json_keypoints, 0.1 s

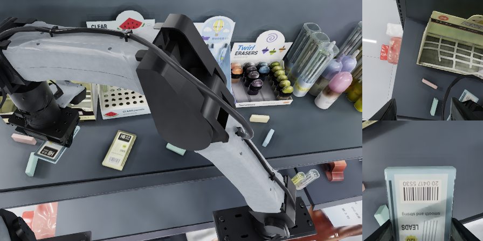R 220 183 74, 6 5 -100, -43 -90 -7, 47. L 283 325 286, 46 1 -89, 19 -98 8, 47. Camera -91 15 554, 55 -17 -82, -18 -98 9
{"right": {"points": [212.6, 176.8, 193.4, 234.5, 212.7, 76.2, 205.9, 152.6, 71.4]}, "left": {"points": [227.4, 323.5, 392.2, 288.8, 292.5, 288.4, 276.5, 357.7, 283.0]}}

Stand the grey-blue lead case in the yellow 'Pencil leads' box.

{"right": {"points": [238.1, 99.4, 223.1, 250.8, 157.6, 115.1, 212.4, 117.6, 103.9]}, "left": {"points": [227.9, 310.3, 385.0, 287.7, 268.4, 284.2, 275.8, 332.5, 272.3]}}
